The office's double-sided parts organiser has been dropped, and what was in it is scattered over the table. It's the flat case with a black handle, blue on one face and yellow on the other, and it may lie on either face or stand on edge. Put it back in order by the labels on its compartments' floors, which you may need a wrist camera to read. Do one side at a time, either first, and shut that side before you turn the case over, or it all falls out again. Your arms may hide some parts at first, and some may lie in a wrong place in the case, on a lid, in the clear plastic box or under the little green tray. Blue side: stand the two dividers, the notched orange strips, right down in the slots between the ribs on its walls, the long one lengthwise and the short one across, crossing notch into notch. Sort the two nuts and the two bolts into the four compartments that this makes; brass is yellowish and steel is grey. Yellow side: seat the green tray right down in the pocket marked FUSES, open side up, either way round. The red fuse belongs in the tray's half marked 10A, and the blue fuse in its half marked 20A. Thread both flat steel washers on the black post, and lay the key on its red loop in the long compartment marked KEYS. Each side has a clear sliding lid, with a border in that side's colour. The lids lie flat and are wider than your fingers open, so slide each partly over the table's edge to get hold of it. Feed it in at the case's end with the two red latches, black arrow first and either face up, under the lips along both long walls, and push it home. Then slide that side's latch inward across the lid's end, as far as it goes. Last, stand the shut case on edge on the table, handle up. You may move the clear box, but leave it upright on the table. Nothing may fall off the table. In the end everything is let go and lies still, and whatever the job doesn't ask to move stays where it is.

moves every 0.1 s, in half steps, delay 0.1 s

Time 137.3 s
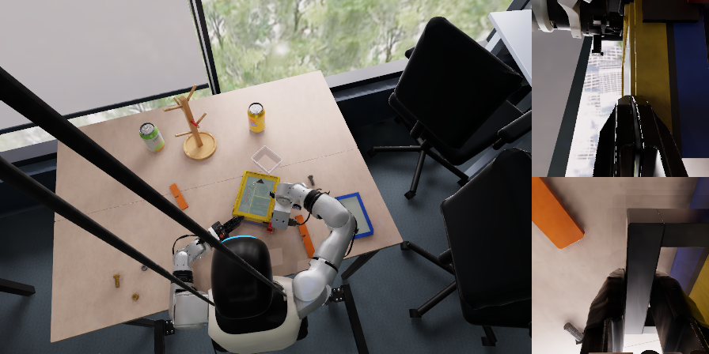C562 R510758351503599514403500524016e540697316 L476746339581500559501600498000e434743271

L497500506
L497500506
L497502506
L497500506
L497500506
L497500506
L497500506
L497502506
R500500500500498500514 L480500485498496498500
R500500500500498500512 L462500465495492495500
R500472500500500500510 L436494464480480482500
R507442505504508500500 L431478474472472466500
R502428496500512504500 L414472482462462451500
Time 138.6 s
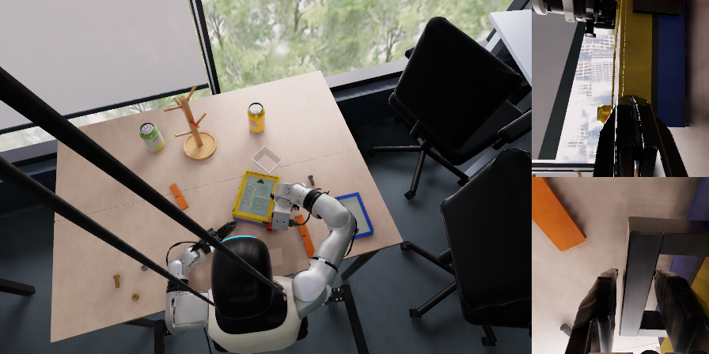C562 R510756349504599512402501520027e541696316 L469748335575503566506599489000e433743263

R497432490493516509500 L401472484454454446500
R494458481484526514500 L393472483451450442500
R491480475480534518500 L391470483449448442500
R486494462469550524500 L391472483449448442500
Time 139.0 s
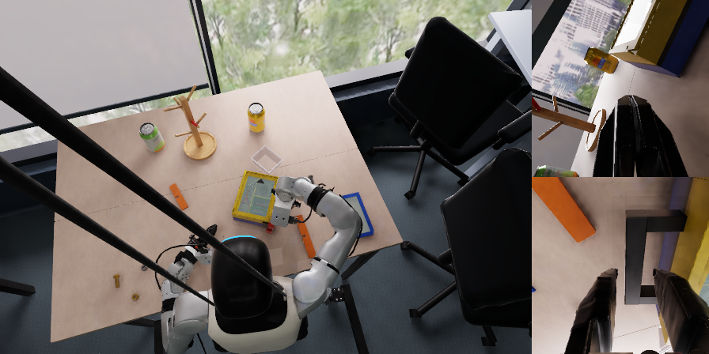C562 R510747347500600506404499528027e543692314 L452746332554506584541585467000e433741251

R484502452460562531500 L391474481449448442500
R480502445453572537500 L391478481448448443500
R478500445453574537500 L392480479446450443500
R476498445451574536500 L394484477444450445500
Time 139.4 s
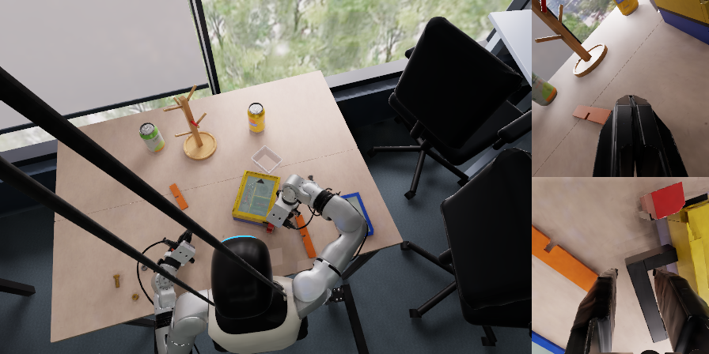C562 R508748338482597485420495560027e547693312 L433743329530520593577552464000e432737244

R476500445451574536500 L392486475442448445500
R484498468469550524500 L392488473442446445500
R489496489487526510500 L391490469442446445500
R496494503498508502500 L427498473460462463500
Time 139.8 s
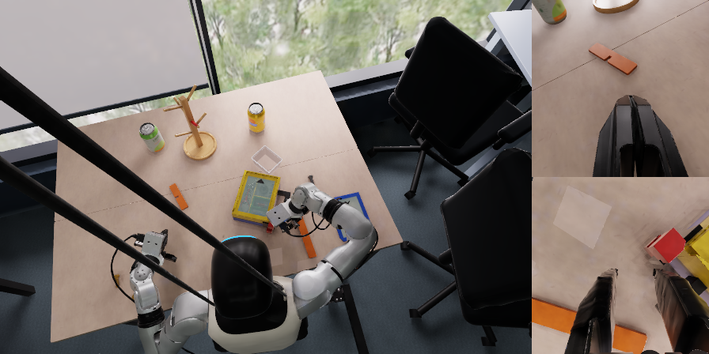C562 R505749329459587473445500584027e552695308 L418740326515541590596518476000e425735247

R500496504 L458504481480478482500
R501496506 L481504488494490497500
R501496506 L484498496500494504500
R501496506 L484496498500496504500
